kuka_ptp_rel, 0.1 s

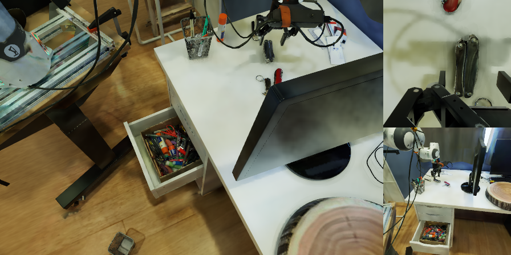R joints 47 68 10 -58 -13 126 -70, 618 -461 53, 0 -1 -100, -64 77 -1, 68. Camera -42 -685 662, 34 31 -89, 66 -75 0

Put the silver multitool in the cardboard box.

PTP_REL {A1 0.01, A2 0.14, A3 -0.05, A4 0.18, A5 0.04, A6 -0.01, A7 -0.06}
GRIP(67.9)
